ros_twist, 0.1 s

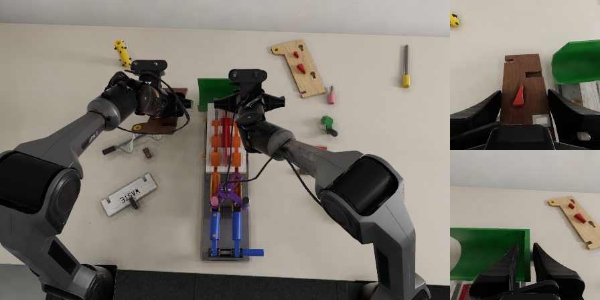R 464 -14 88, 79 4 -61, 5 -100 0, 20. L 413 182 91, 40 -11 -91, -6 -99 9, 68. Camera -3 12 840, 38 3 -93, 5 -100 -1

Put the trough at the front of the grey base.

right_twist: {linear: {x: -0.003, y: 0.004, z: -0.002}, angular: {x: 0.00, y: 0.00, z: 0.00}}
right_gripper: {position: 0.020}
left_twist: {linear: {x: 0.000, y: 0.000, z: 0.000}, angular: {x: 0.00, y: 0.00, z: 0.00}}
left_gripper: {position: 0.054}
